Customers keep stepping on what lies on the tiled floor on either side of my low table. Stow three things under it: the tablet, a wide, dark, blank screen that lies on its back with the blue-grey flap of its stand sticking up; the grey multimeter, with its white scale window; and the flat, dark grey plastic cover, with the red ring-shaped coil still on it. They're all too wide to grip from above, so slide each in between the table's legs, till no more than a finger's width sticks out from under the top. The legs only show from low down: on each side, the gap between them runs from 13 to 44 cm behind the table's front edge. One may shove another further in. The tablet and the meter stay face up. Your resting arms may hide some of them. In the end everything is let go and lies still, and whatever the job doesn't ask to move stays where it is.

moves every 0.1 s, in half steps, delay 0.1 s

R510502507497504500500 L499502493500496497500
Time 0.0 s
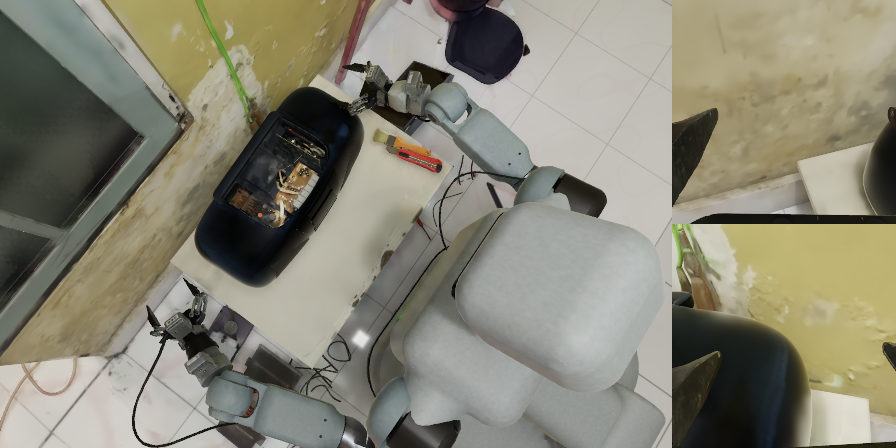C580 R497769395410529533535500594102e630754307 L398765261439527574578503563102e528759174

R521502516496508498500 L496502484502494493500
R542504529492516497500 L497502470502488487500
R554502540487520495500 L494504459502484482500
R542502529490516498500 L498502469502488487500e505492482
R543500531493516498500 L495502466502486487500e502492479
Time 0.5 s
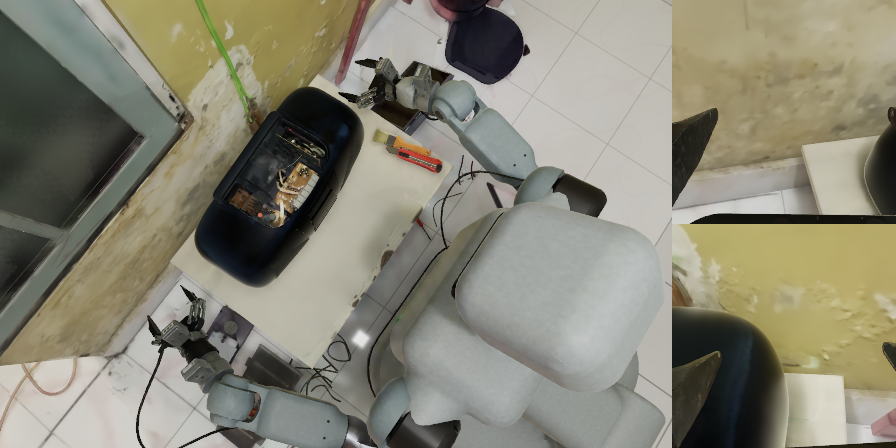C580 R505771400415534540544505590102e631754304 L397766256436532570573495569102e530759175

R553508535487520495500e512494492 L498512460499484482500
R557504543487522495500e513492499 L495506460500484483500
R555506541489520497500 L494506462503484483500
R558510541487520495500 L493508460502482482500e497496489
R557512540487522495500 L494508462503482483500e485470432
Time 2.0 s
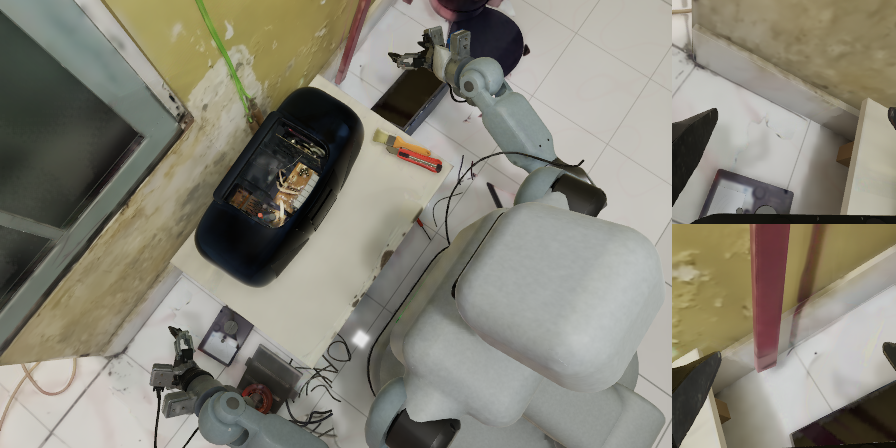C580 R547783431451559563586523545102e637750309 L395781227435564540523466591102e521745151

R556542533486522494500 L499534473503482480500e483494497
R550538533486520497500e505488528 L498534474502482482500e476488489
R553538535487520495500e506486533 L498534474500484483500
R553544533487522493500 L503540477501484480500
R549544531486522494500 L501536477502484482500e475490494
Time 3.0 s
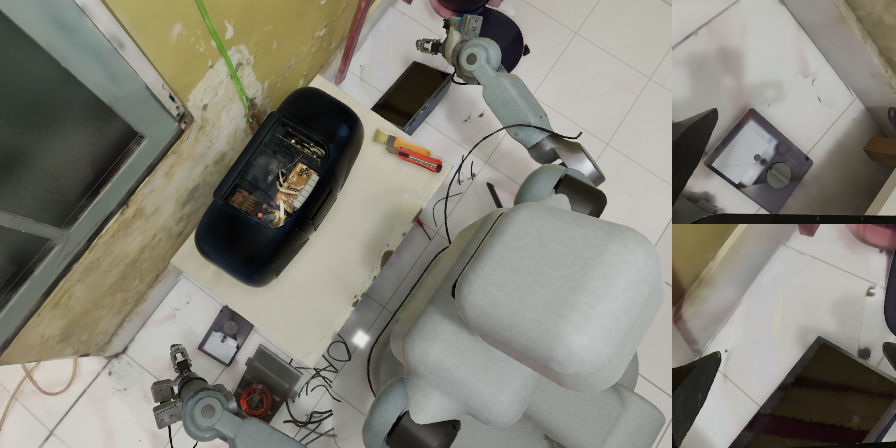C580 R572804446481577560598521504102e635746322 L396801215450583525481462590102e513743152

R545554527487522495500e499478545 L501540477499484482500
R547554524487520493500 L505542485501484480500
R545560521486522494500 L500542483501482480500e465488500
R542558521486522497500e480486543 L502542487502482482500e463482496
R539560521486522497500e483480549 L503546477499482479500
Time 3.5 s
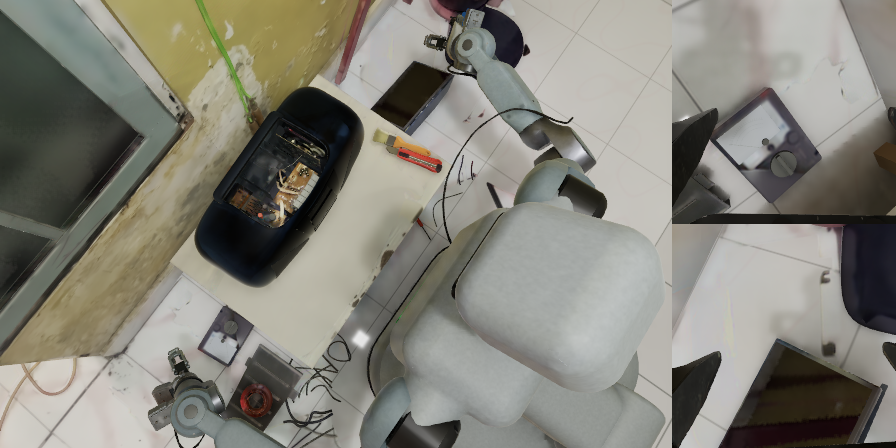C580 R583818452494584553597518482102e629745331 L397811211462590519461465585102e504740151

R550558524486522491500 L508552482502480476500
R532546514490516495500 L502538487502484482500
R522532509493512498500 L502544487501482480500e470500518
R520528506493510498500e492482527 L503554486502476476500e463500524
R511518503496506498500e504478524 L506558480502476473500
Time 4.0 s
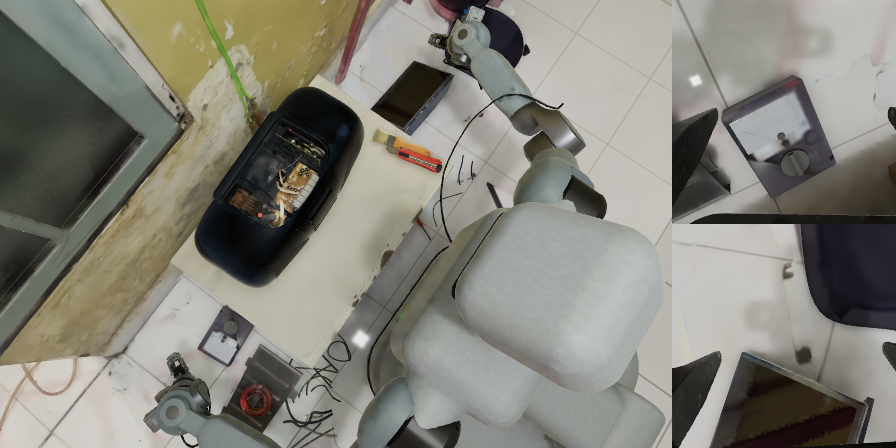C580 R590828456503589546594513468102e624743339 L399821208475596516444472578102e498741155

R514506503 L506552486502478476500
R503502500 L503542489502482482500
L504534493500486486500
Re512486510 L503526492500488489500e476492509
Re514482512 L503522497502490490500e476488504
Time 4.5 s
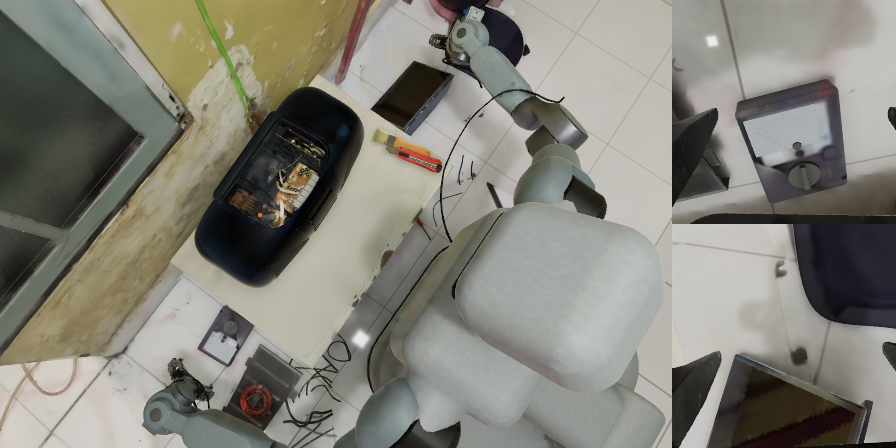C580 R591830456505590544593512466102e624740342 L400833204491599514427484566102e491743163

R507500502 L499516490500494492500
L502516496500494492500
L500510497500496494500
L503512500502496496500
Re514482512 L501512499500494494500
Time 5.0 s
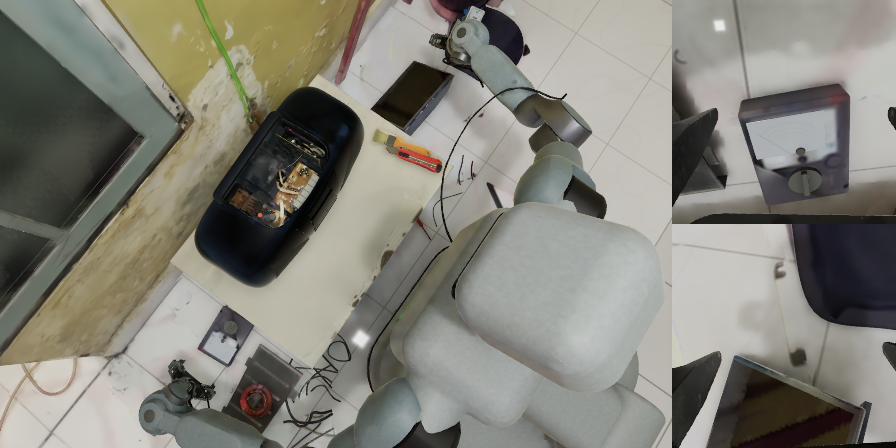C580 R591830456505590544593512466102e626738344 L401837204497599515422489561102e487742165

Re512480513 L501512499500494494500e483490502
R504498502 L499506501e487488495
L497502494
hold
hold
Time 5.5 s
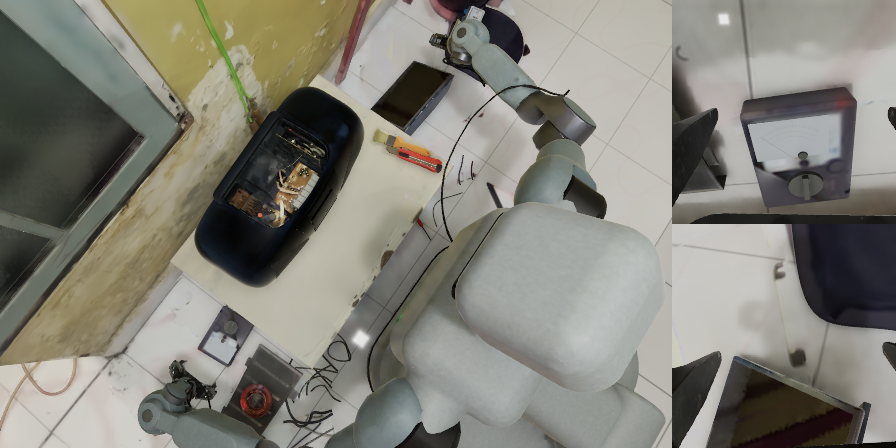C580 R592830456505589544593512465102e627736345 L402839203500599515420491559102e485740165

hold
hold
hold
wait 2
R500512503500500500495 L501512501500498497494
R500524506500500497495 L501524501502496493494
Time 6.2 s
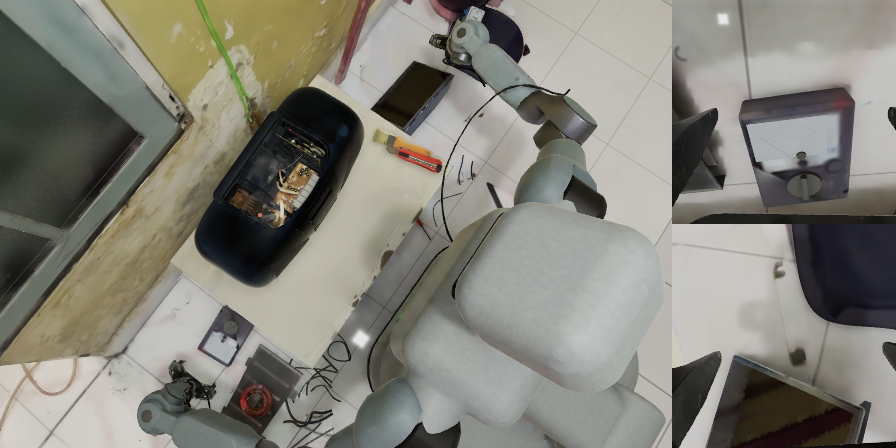C580 R591830457505589544593512466101e626736345 L401839203500599515420491559101e484741166

R500550508499502496484 L504548504503492489483
R495570510499502496486 L503564503502488487486
R501558504497504497491 L506554503500490489490
R503558503496504496485 L506546503502492490490
R501566510499502496487 L504548504502494493492
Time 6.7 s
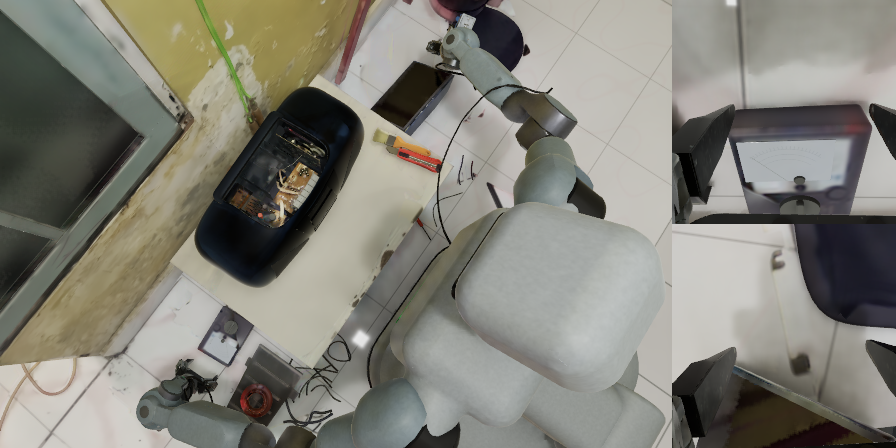C580 R591842459508589544593509465083e616738348 L401850205507598517415496553083e479742176

R499566501497502497491 L510544505500494492494
R504558493496504496494 L514532512500496494500
R499550493 L514522520
R487538477 L517514533499508499500
R485522467496504498500 L520508539497514500500
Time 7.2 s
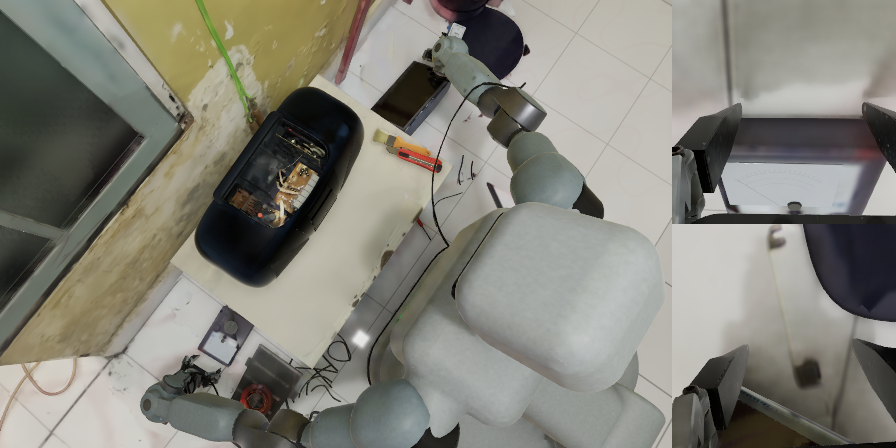C580 R589855460510589544593507464069e602739352 L403859208510598518414499550076e475742184

R474510464491504503500 L517500553499522501500
R457510455487504507500 L519500561499530501500
R446510449483504508500 L528502567500530500500
R439512445481504509500 L530498573501530499500
R453510459488502508500 L521498546501520499500
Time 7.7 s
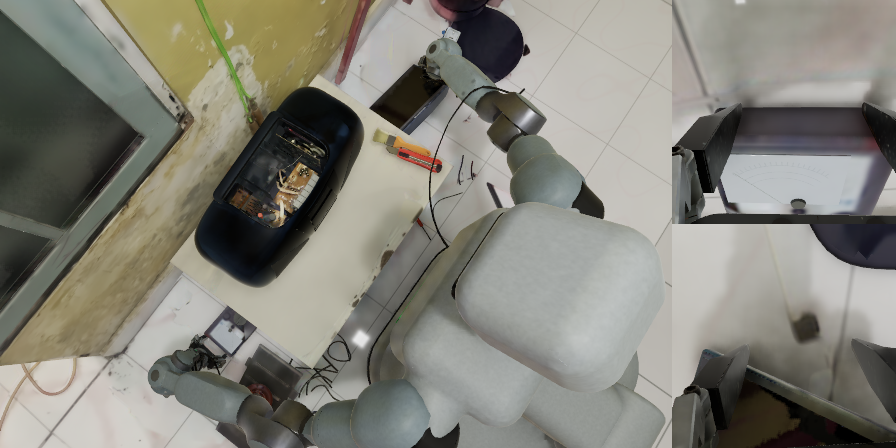C580 R584856452511593536591505458069e602741350 L408859222513598515426500567076e476744187

R452510455486502508500 L527498543503512497500
R449512443481506509500 L540500545503512494500
R453514451484504509500 L538502544504510496500e504504496
R452516446483502508500 L544502538506504495500e510504488
R451512439480504508500 L551502531504500493500
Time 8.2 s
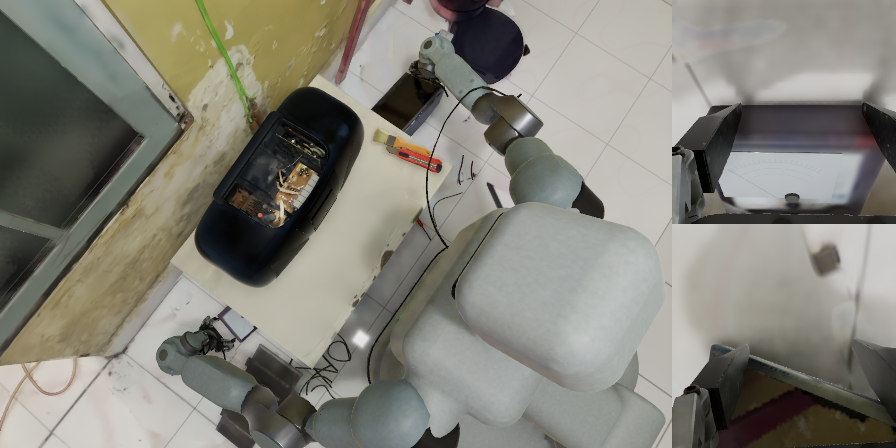C580 R576856444507597525588506454069e601742349 L416859233517597517433499574076e478746189

R453512448483502508500 L544504530504500493500
R453512448484504509500 L549502534509492492500
R454510439480506511500 L557500534512484489500
R460510452486502508500e496502498 L550504524507490490500
R460508452486504508500e497502500 L545502521507488490500
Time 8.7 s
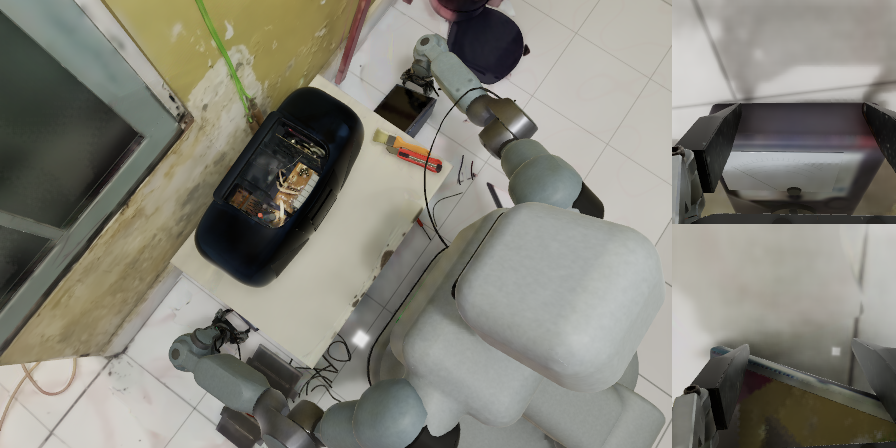C580 R568857434502599512586505449069e598743348 L426859240522595524428499569076e483749186

R459504445481506509500 L546498528510480490500e529510473
R449502438478506512500 L546502520509484492500e529508473
R442504433480508514500 L535502508506490495500
R444502435480508514500 L509486495507498499500
R448504433480508514500 L493476481504506502500
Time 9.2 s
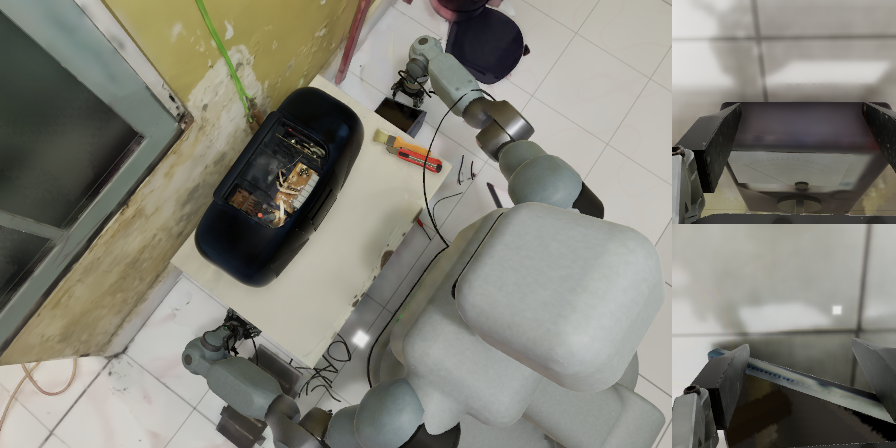C580 R557857419492600496582504442069e596745347 L436858245525591534420500560076e489751181

R452502438481508512500 L481458468505516506500
R454502439483508514500 L480446467510524507500
R464502457487506510500 L482462473505518506500
R465502454487508510500e503504494 L490464469503520509500
R456500442483510514500e506506492 L494454462504528513500
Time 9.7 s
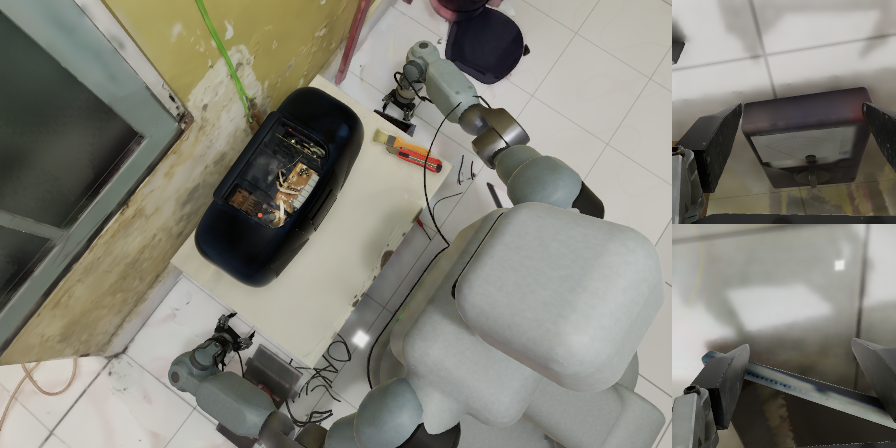C580 R547857406481597483576503436069e595747343 L431848238526590535429493570076e488746173

R461504435481508512500 L496460443498528521500
R459504437483510514500 L509476442494526525500
R455502438484512515500 L523486443492528527500e522452413
R459504439484510512500 L524486441492528527500e517442413
R467504451487508510500 L527490436489528527500
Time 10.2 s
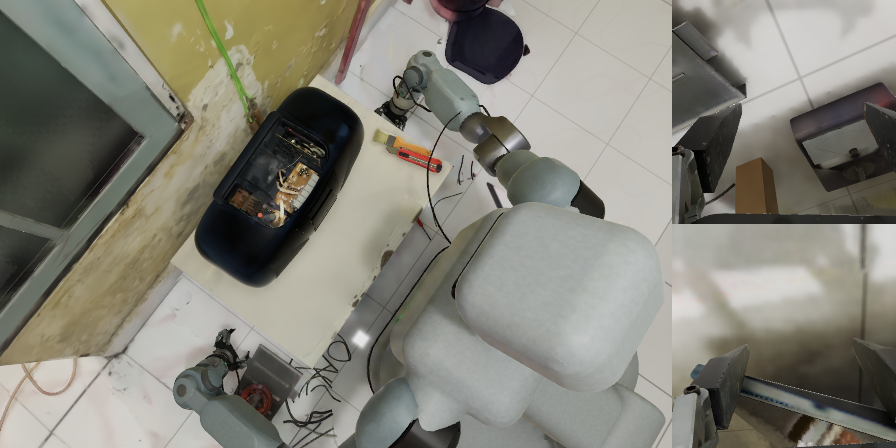C580 R538857394469591473570502428069e596750340 L430841226515595529448483584076e491739158

R473502460491506508500e512506489 L530492439489528524500
R489496477494504505500e518500499 L531492437492528524500
R506490497 L530492436492528524500e510414430
R522470518 L536494433491528522500e502406438
R529452531 L537496435492530521500
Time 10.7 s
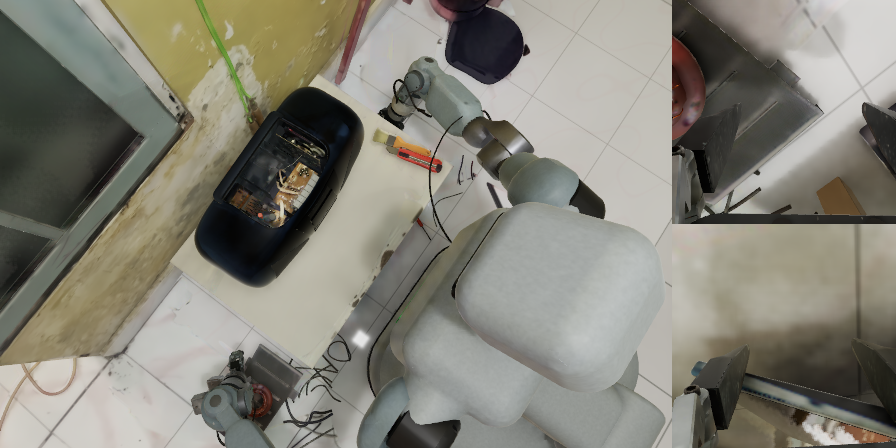C580 R534855388462587468566501425069e599750338 L434838207494598518477481595076e496721139

R522462529 L534500460495520510500
R519460526501500501506e531482518 L526500464495516510500
R525452523499500501506e539480518 L518496464497518517500
R537450531501498499505 L530502456495518515500
R530450529503498500519 L535502453498520518500
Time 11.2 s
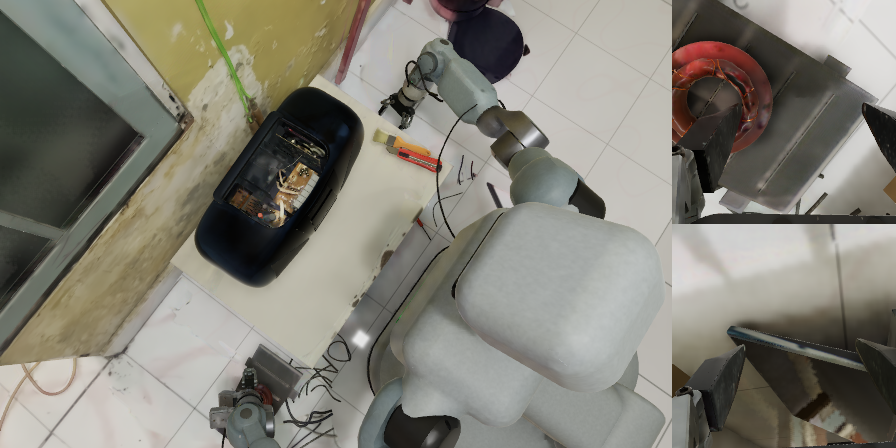C580 R541844395462587468566502425074e607747342 L439838195482597516497483599076e496705130

R533448535504500502518 L534502446499524523500
R523464528504500502512 L535506459498516513500
R515478516504500502513 L535506456497516511500
R511484509503500503510 L528500451498524521500
R510488510503500500507 L547510433497528517500
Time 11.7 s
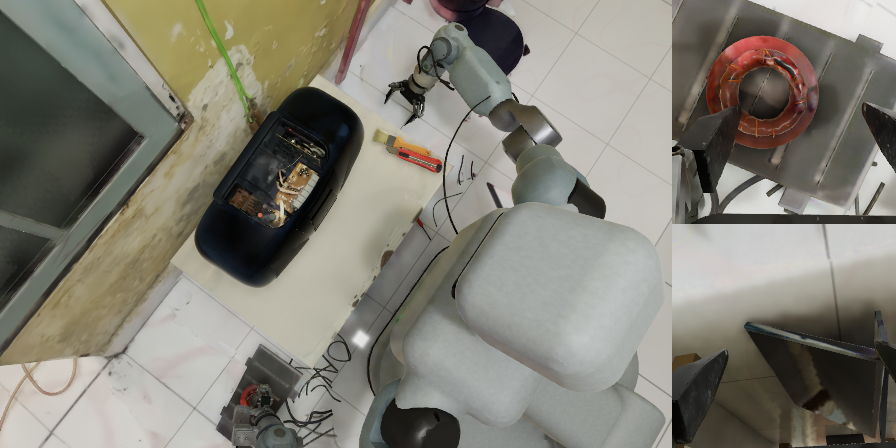C580 R547835401461587471566505425097e612744343 L443837185467592520518485597076e496693127

R504494504 L551514432495526510500
L533510442493518507500
Re505494506 L527508455494516503500
Re505492506 L524508467496514501500
L521508467494512500500
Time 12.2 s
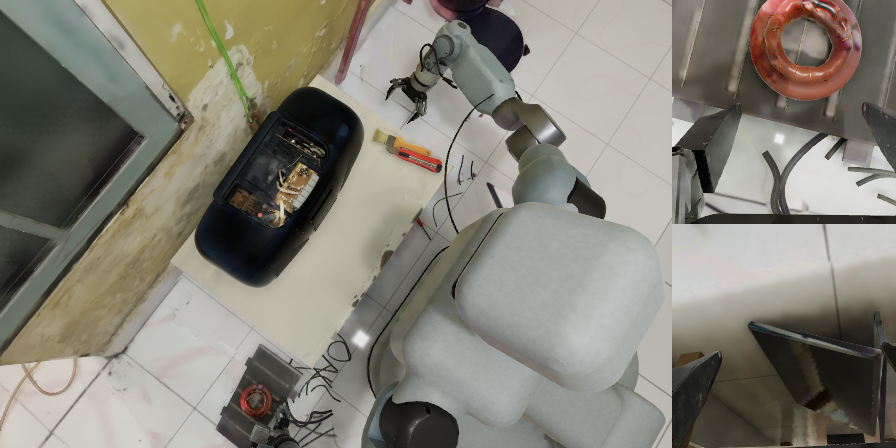C580 R548834402461587472566505425101e614744343 L452839173464590524537490592076e495686126

L521506472496510501500
L515504478496508501500
L516506482497506500500
L512504486499506499500
L512504483499506499500
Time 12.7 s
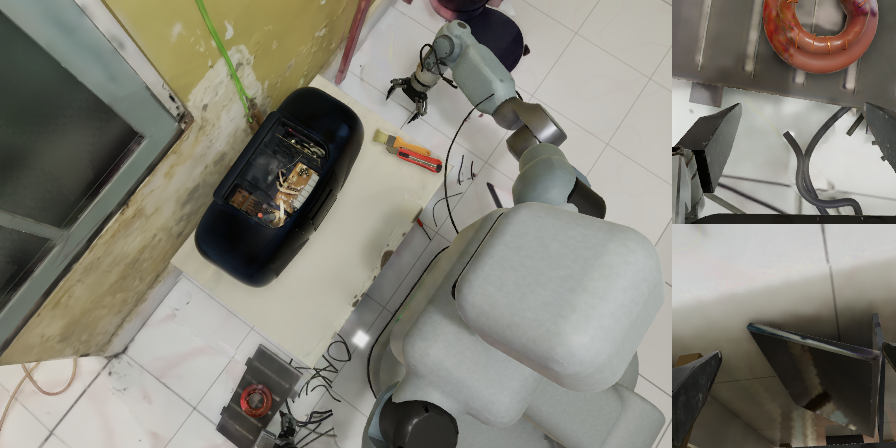C580 R548834402461588472566505425101e614743344 L455840168465590525544493589076e495685127

L510504482497506500500
L513504482497506500500
L510502488
L506502495
hold
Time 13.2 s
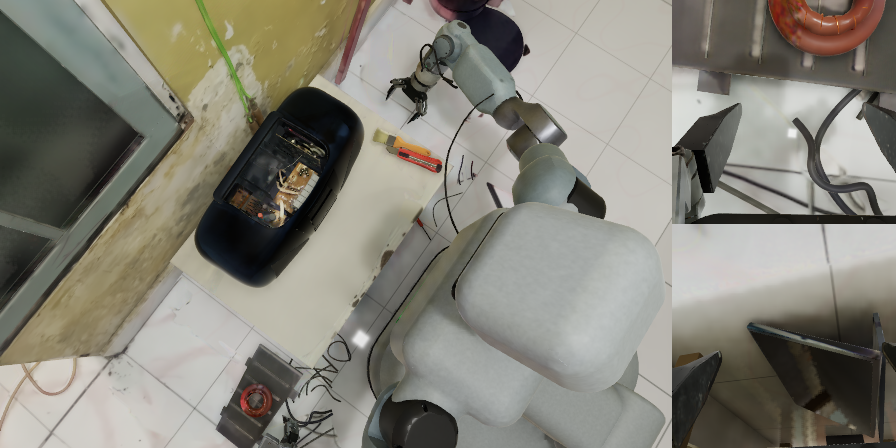C580 R548834402461588472566505425101e614743344 L457841165466591525548494588076e494685127

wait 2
L503512500497504500500
L506526500494508500500
L504548504492512500500
L504564507490514498500
L497540506494508500500
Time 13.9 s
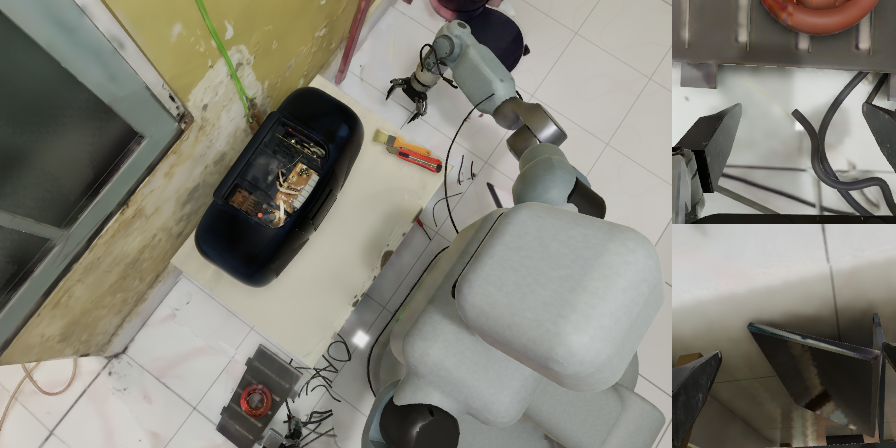C580 R548834402461588472566505425101e614743344 L459848165469592523555497584076e499691126

L487532507497504500500
L487544510496506498500
L481534515
L470516518499504501500
L460506521500510503500
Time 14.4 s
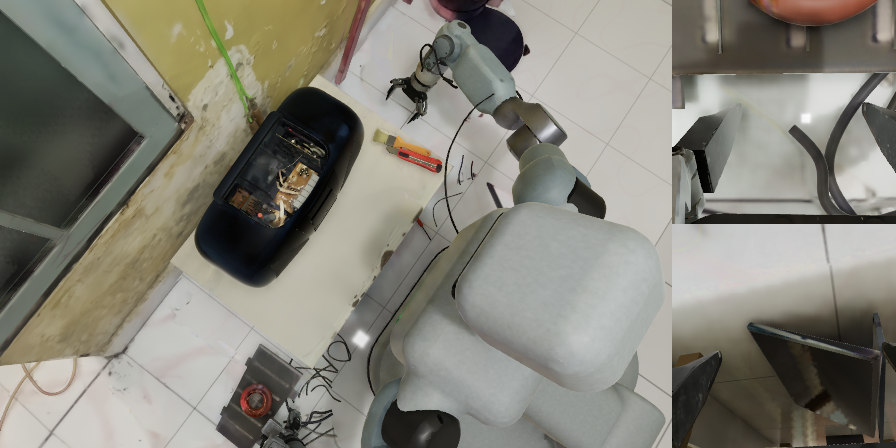C580 R548834402461588472566505425101e614743344 L458857167472593521559499581076e503702127

L458502523501514501500
L448500524501518501500
L440498529503520503500
L435496536501518504500
L441498539501516504500
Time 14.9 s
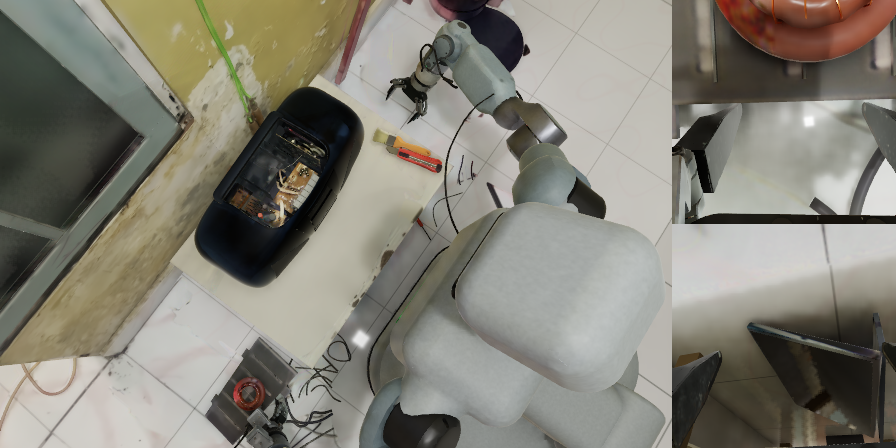C580 R548834402461588472566505425101e614743344 L446858174474593526571499571076e500708130

L446498551503508503500e498534516
L450498552503502503500e502536517
L453496558503496503500
L454496560503492503500
L460496563504486504500
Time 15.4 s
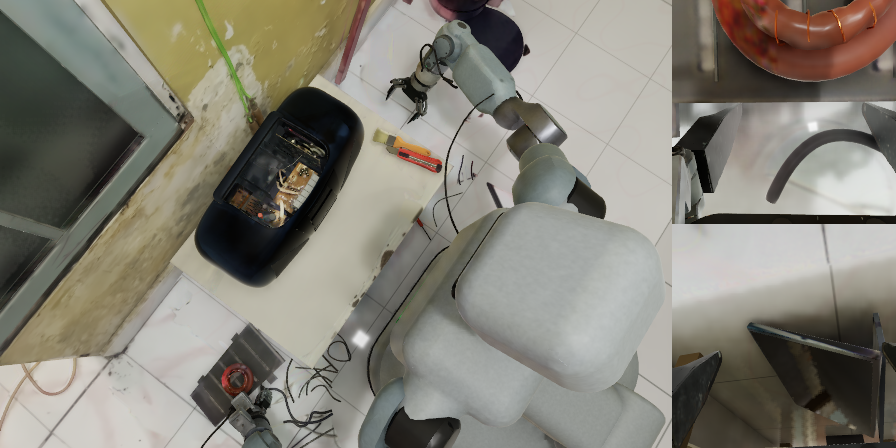C580 R548834402461588472566505425101e614743344 L434858186474592528573500568076e498715134

L463496565504482504500
L469494563503480503500
L466492560504480502500
L475492546504486502500
L482492531503490503500
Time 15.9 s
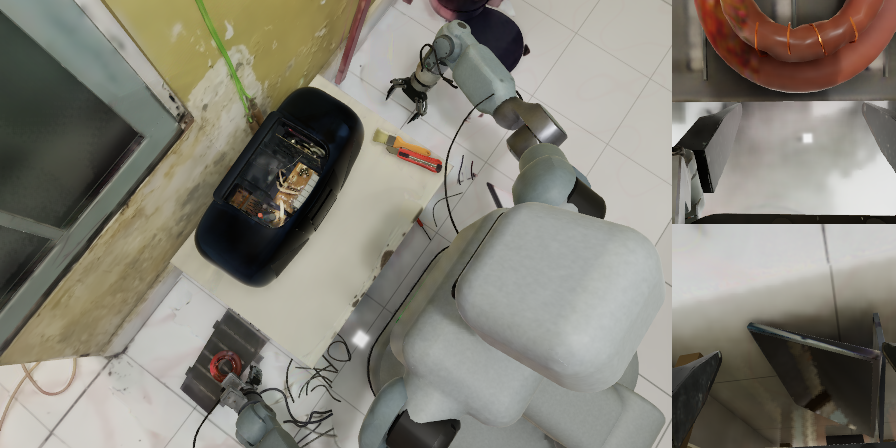C580 R548834402461588472566505425101e614743344 L427858199468592524561500579076e500724139

L500486508501490501500
L513478499501490499500
L524466485502482496500
L533456480502474493500
L532450481503468492500
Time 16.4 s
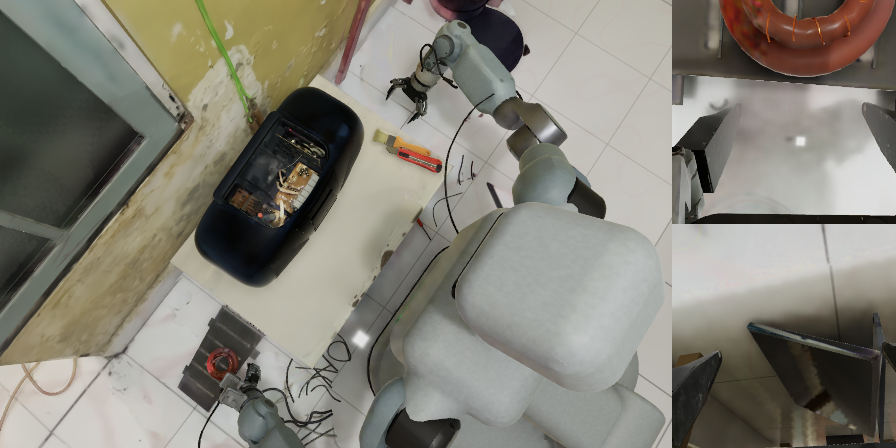C580 R548834402461588472566505425101e614743344 L427854199466592521552499586076e503724137

L524446485505466490500
L505454482503464492500
L488462478503464492500e500486492
L467472476503464492500e482490501
L447478470500466492500
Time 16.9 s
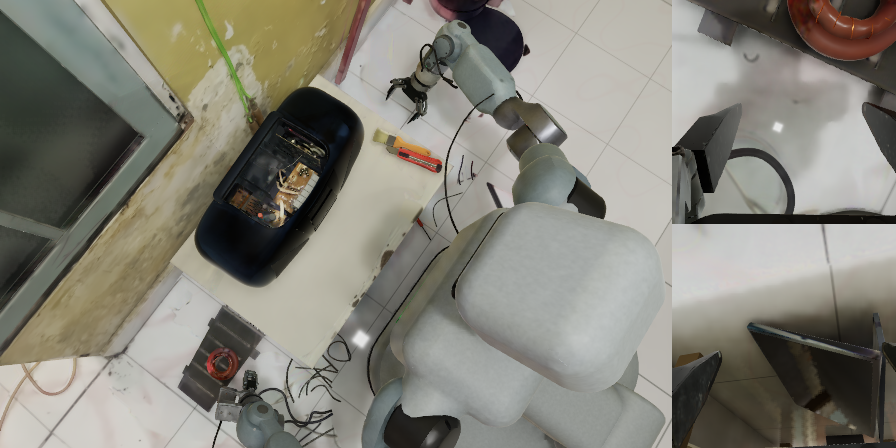C580 R548834402461588472566505425101e614743344 L430843192470594512518493598076e508720133

L440482471500464492500
L436484470502462493500
L437486471503462492500e460504519
L436488470503462492500e449498518
L433490467499464493504
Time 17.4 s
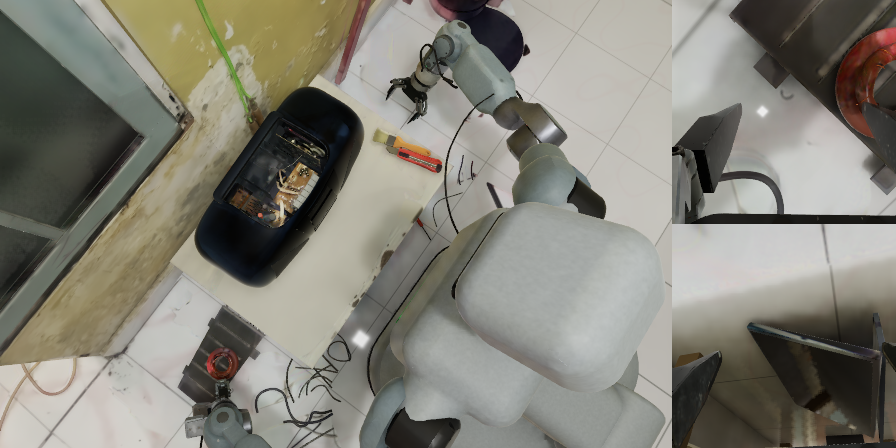C580 R548834402461588472566505425101e614743344 L417839186476597505484491598076e502723137

L437496471500462492500
L437500477503462492500
L434500477503462492500e449518542
L440506480502464490500e444512545
L444506479499470493500
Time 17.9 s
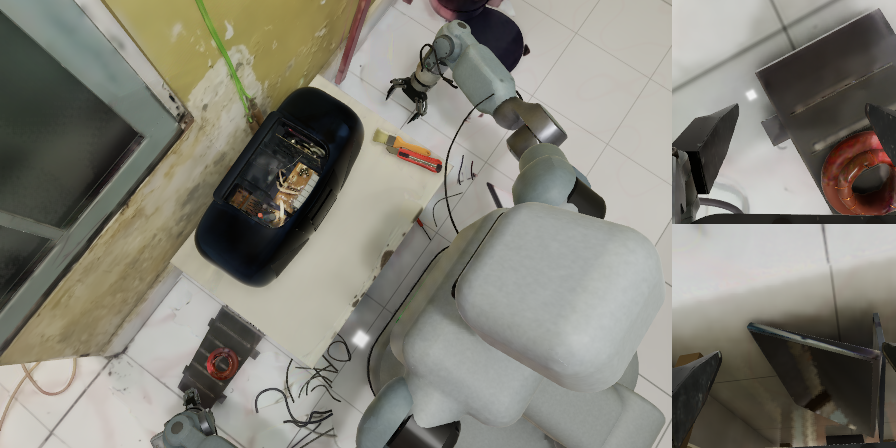C580 R548834402461588472566505425101e614743344 L402838180483599500452492587079e492729147

L458508487500476494500
L471508492502480496500
L475506494502484496500
L479506495502486496500e472496523
L483506497500488497500e474492516
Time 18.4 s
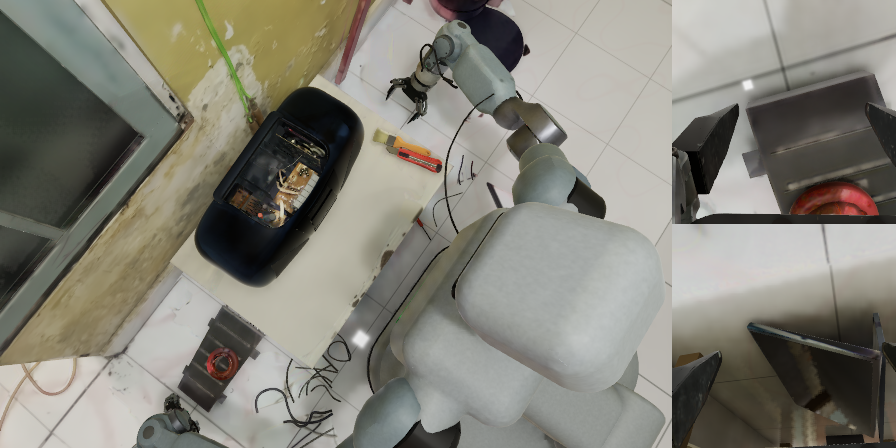C580 R548834402461588472566505425101e614743344 L392840177488599498436494577079e483732156

L483504491499490499500
L490504495501494499500
L490504498501494499500
L489506500500492497500
L489504500500492497500
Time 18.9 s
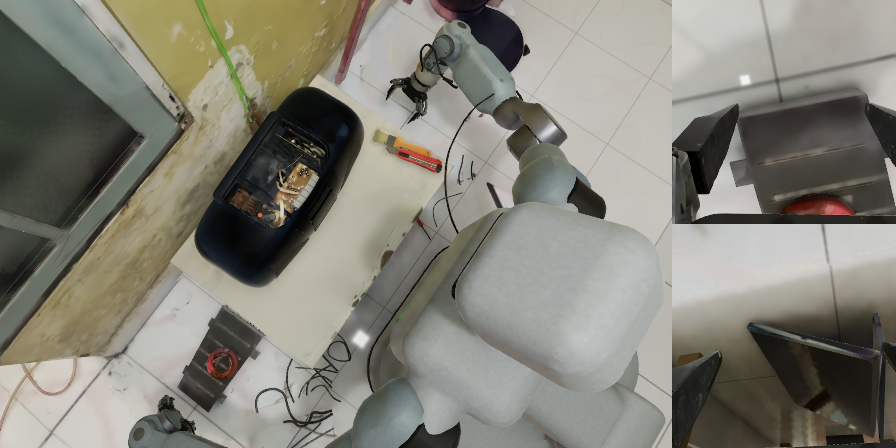C580 R548834402461588472566505425101e614743344 L389841176490599497431495572079e479731160

L494502497
Le494492497
hold
hold
hold
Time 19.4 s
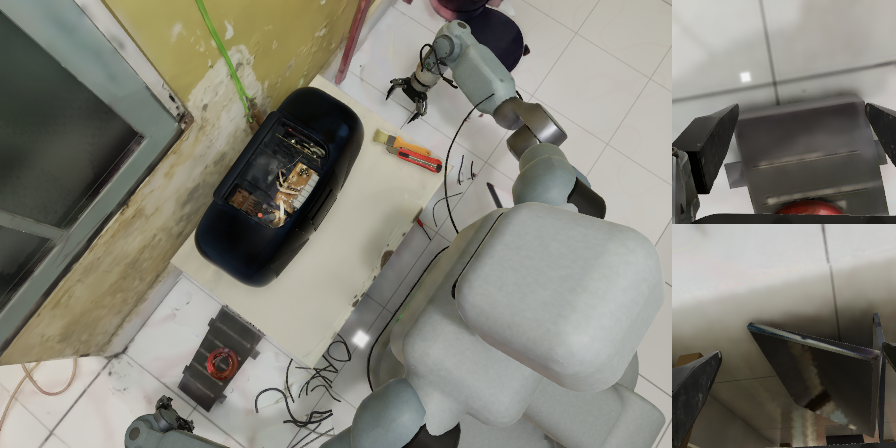C580 R548834402461588472566505425101e614743344 L388841176491600497429496570079e477731162

hold
L499512499500496500500
L496524496500492500500
L496548493501486499500
L493566490501482499500
L499546490500486497500
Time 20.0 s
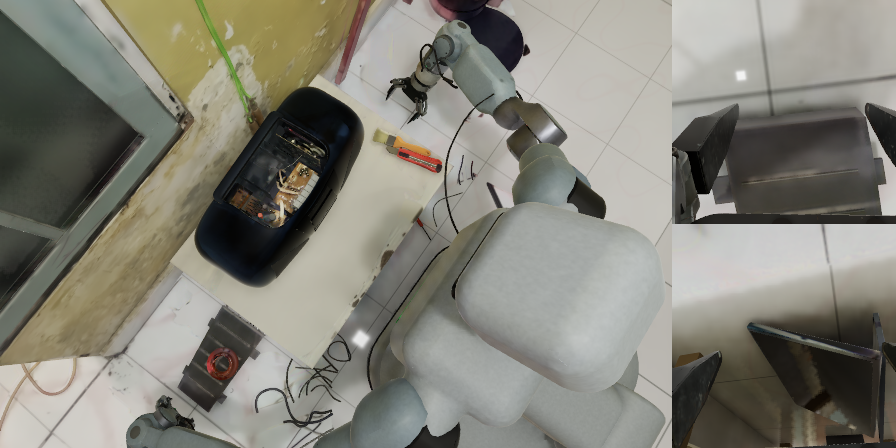C580 R548834402461588472566505425101e614743344 L386848176490600497424495565079e475733167

L506540495499490499500
L501546499499490499500
L517542515500494497500
L521522519
L523508525501500499500
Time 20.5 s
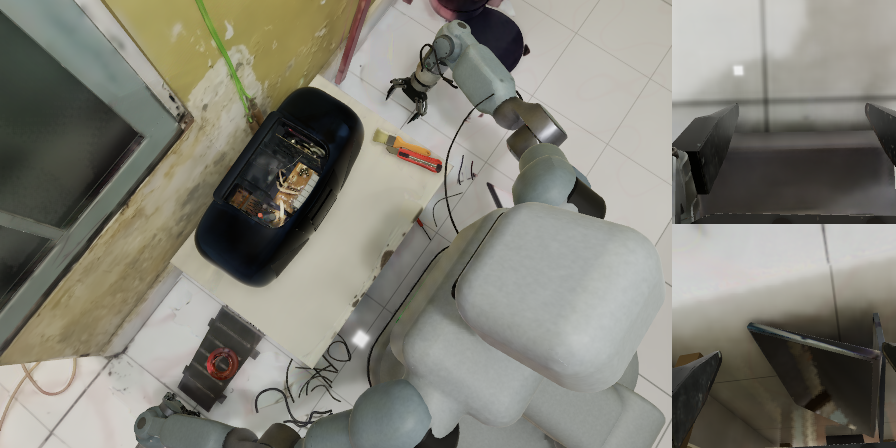C580 R548834402461588472566505425101e614743344 L387858177492600496419495559079e471736177

L529504536503502497500
L531502545504502496500
L534502550507502493500
L537502556510502493500
L539502556510502493500
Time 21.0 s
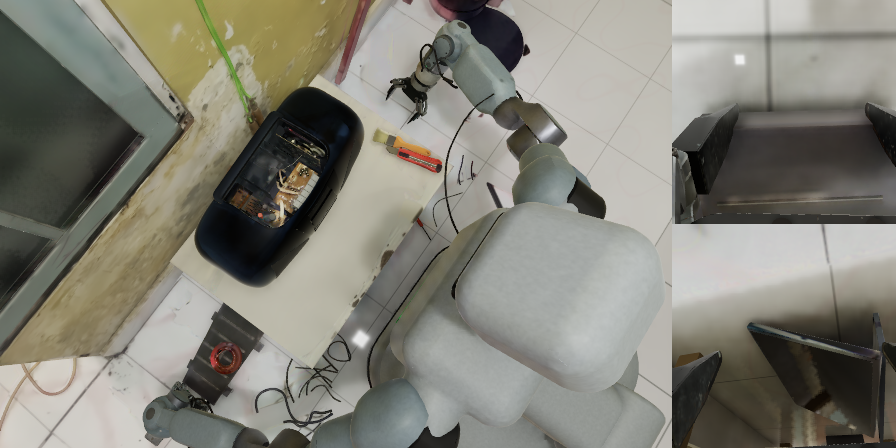C580 R548834402461588472566505425101e614743344 L394859186495600500419496558079e476739174

L542504556507502493500
L542504562509502492500
L546504566512502492500
L545502562510502493500
L545502559509502492500
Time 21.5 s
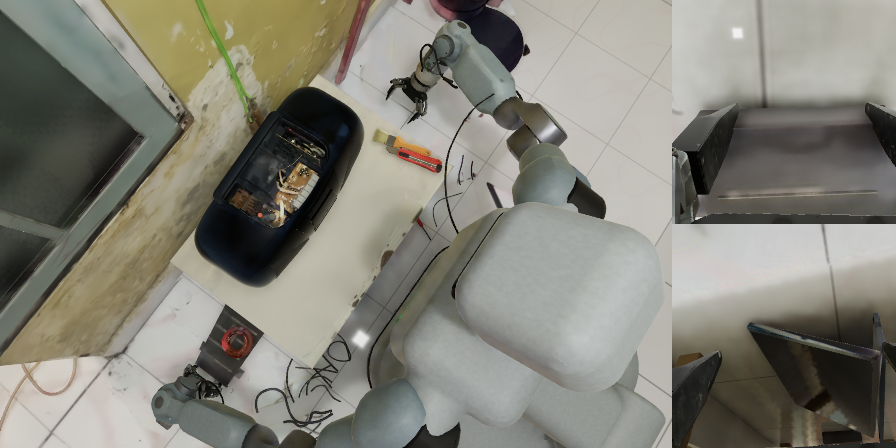C580 R548834402461588472566505425101e614743344 L404859199501600507419497558080e480741173

L543502563509502492500
L543502563509502492500
L546502561510502490500
L545502559512500492500
L544502558510500493500
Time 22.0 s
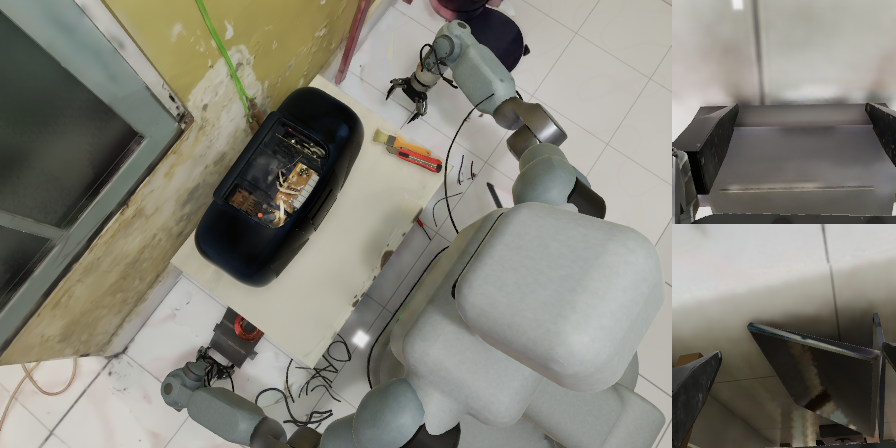C580 R548834402461588472566505425101e614743344 L413859213508599515419498558080e484745174

L545502559509502492500e521520516
L545500562510502490500e519520518
L545500562512500492500
L544500558509500492500
L545502556509502492500
